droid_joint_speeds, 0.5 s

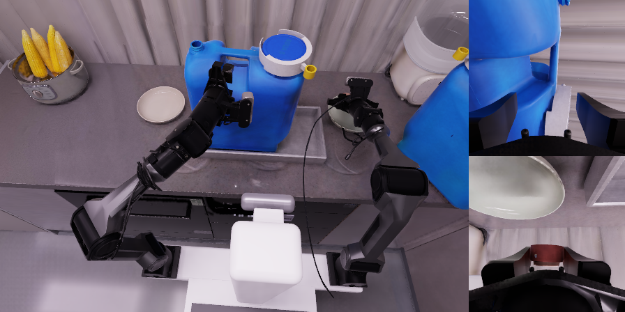R joints -3 107 -80 4 11 -3, 545 -328 136, 84 -6 -53, 7 100 1, 43. L joints -48 78 -88 51 43 40, 346 85 392, 94 -27 -19, 18 -5 98, 65. Camera -155 43 857, 52 3 -85, 4 -100 -1

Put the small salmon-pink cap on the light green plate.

[-0.15, 0.45, -0.42, 0.13, 0.00, -0.14, 1.00, 0.00, 0.00, 0.00, 0.00, 0.00, 0.00, 0.24]
